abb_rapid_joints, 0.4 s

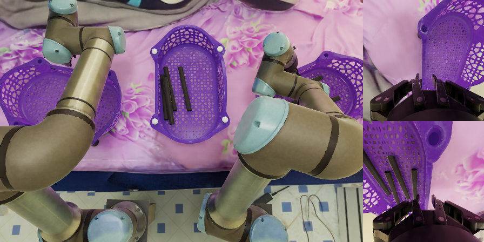R joints 72 -62 111 -157 -117 41, 599 -411 82, 13 -52 -85, 89 43 -12, 39. L joints 92 -67 93 -114 -71 -77, 599 471 151, -7 33 -94, -98 17 13, 40. Camera 121 13 1039, 26 2 -96, 3 -100 -2
T_ROB_R: MoveAbsJ [72.0,-62.1,110.7,-157.4,-117.4,40.7], vmax, fine, tool0;
T_ROB_R: g_MoveTo 39.5;
T_ROB_L: MoveAbsJ [91.8,-66.5,92.7,-113.7,-70.8,-76.5], vmax, fine, tool0;
T_ROB_L: g_MoveTo 40.0;

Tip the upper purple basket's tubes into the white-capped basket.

T_ROB_R: MoveAbsJ [70.9,-56.7,111.7,-164.2,-117.0,39.6], vmax, fine, tool0;
T_ROB_R: g_MoveTo 39.7;
T_ROB_L: g_MoveTo 39.6;
